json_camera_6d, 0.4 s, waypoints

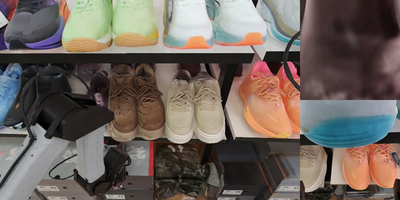R 350 -57 410, 3 -16 99, 100 2 -3, 98. L -147 259 802, -5 10 99, 100 -5 6, 63. Camera 546, -2 -73 -68
{"right": {"position": [0.350, -0.057, 0.410], "rotation": [0.011, -0.987, -0.160, 0.999, 0.016, -0.028], "gripper": 0.098}, "left": {"position": [-0.147, 0.259, 0.802], "rotation": [-0.059, -0.993, 0.098, 0.997, -0.053, 0.060], "gripper": 0.063}}

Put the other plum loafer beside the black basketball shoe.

{"right": {"position": [0.350, -0.057, 0.410], "rotation": [0.011, -0.987, -0.160, 0.999, 0.016, -0.027], "gripper": 0.098}, "left": {"position": [-0.140, 0.265, 0.737], "rotation": [-0.065, -0.993, 0.096, 0.997, -0.062, 0.038], "gripper": 0.023}}
